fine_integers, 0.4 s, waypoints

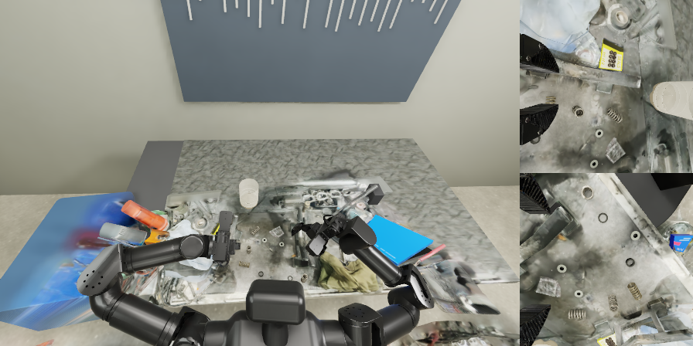R 384 -155 199, 11 40 -91, 61 70 38, 105. L 363 158 231, 45 -6 -89, -9 -100 2, 40. Camera -96 62 1199, 67 -3 -74, -1 -100 3
38354,-15468,19891,-10170,-28635,-6583,10520,36318,15813,23099,30081,-1272,7273,4018

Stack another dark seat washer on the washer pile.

36689,-13475,18228,-4330,-30919,-2149,10520,36265,15809,22979,30087,-1254,7217,4075
